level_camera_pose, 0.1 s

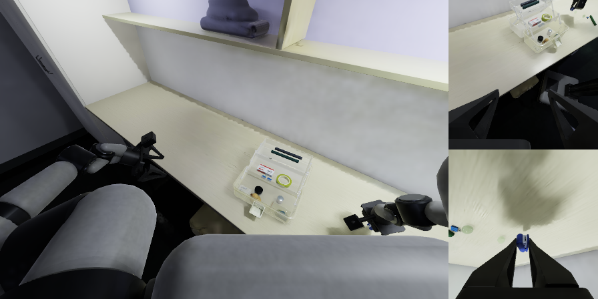R 539 627 241, 32 95 4, -12 0 99, 21. L -231 483 401, 71 67 21, 32 -4 -95, 90. Base. Camera 683, 0 71 71, 100 0 0
R635657310532595504488500599021 L442621350571567521532496405090 B500500500

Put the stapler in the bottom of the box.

R628655312530595505481501598015
